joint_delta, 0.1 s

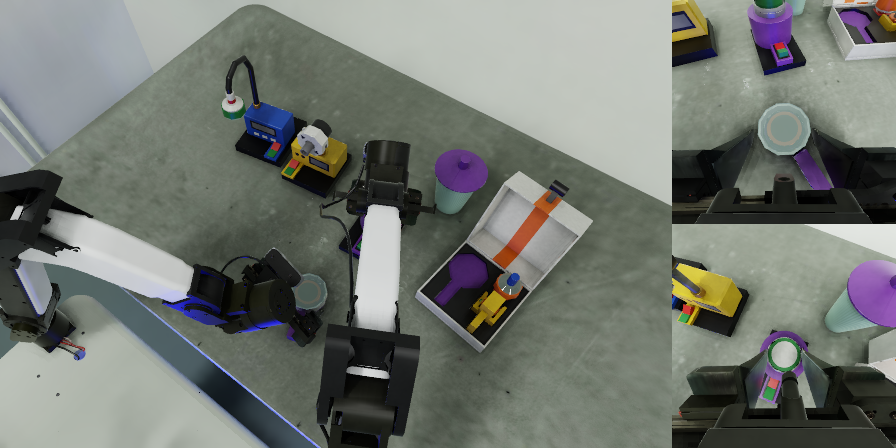R joints 29 129 111 -39 2 3, 509 -36 84, 48 22 -85, 42 -91 0, 45. L joints -57 108 57 -4 -29 -34, 301 -8 14, 65 -14 -75, -22 -98 -1, 83. Camera 80 -241 821, 40 29 -87, 59 -81 0

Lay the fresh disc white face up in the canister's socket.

R500503499501499500489 L499496504508488502501
